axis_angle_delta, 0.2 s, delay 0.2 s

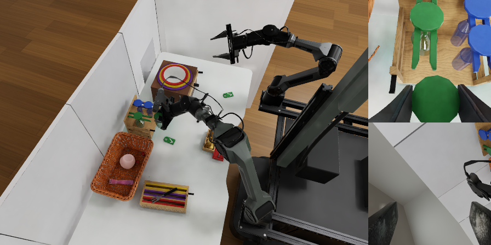R 322 -249 380, 91 38 -17, -35 47 -81, 67. L 501 11 142, 65 -2 -76, 8 -99 10, 43. Camera 206 568 1107, 15 -50 -85, -96 -29 0

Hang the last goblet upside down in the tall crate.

right position: 0.0 0.0 0.0; gripper: 6.7
left position: 1.4 1.2 -0.5; rotation: 0.85 -0.51 -0.12 4.8; gripper: 0.0
